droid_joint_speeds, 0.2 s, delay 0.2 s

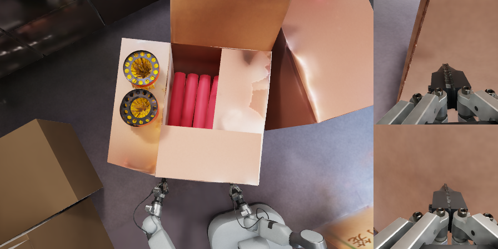R joints -49 89 -59 36 26 28 56, 416 54 394, 94 15 -30, 25 -92 32, 0. L joints 41 -50 3 -27 -59 -6 50, 548 443 475, 77 -43 -48, -26 -89 38, 0. Camera 723 268 1794, 8 -2 -100, -24 -97 0

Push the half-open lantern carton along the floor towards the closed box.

[0.03, -0.09, 0.02, -0.01, 0.05, 0.09, -0.11, 1.00, -0.08, 0.00, 0.02, -0.06, 0.02, 0.11, -0.09, 1.00]
